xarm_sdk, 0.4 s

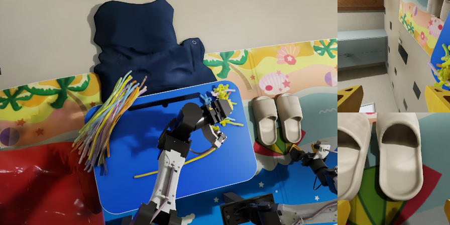R 164 -602 -129, 73 -8 -68, -17 -98 -7, 94. L 381 -157 160, 19 -94 -29, -12 27 -96, 62. Camera 331 137 952, 9 -15 -99, -19 -97 13
right.set_servo_cartesian([164.2, -601.9, -129.0, -173.9, -47.2, -14.5])
right.set_gripper_position(846)
left.set_servo_cartesian([380.9, -157.1, 160.2, -106.6, -3.3, -167.6])
left.set_gripper_position(561)

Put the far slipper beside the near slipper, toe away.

right.set_servo_cartesian([166.9, -607.7, -91.2, -178.9, -50.5, -8.9])
right.set_gripper_position(847)
left.set_servo_cartesian([380.6, -157.2, 160.2, -106.6, -3.3, -167.6])
